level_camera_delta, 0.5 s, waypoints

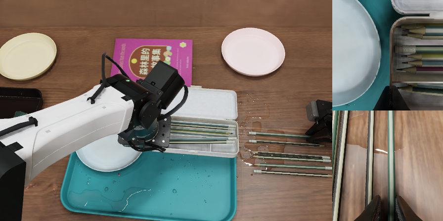R 335 717 350, -58 81 5, 10 2 99, 16. L -64 638 313, 0 97 23, 100 3 -9, 2. Camera 729, -3 85 52, 100 4 0

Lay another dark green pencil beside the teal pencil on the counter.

R497418509518500491510 L500500500500500500498
